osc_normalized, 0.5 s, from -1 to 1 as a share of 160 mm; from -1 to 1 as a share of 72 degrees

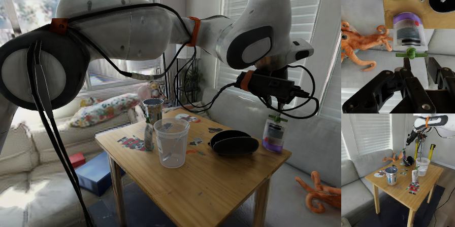R 782 -264 187, 51 -2 -86, 6 100 1, 32. Camera 132 -453 413, 64 67 -39, 72 -70 -2

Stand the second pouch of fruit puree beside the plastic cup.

[-0.002, 0.008, 0.008, 0.001, -0.002, 0.002, 0.27]
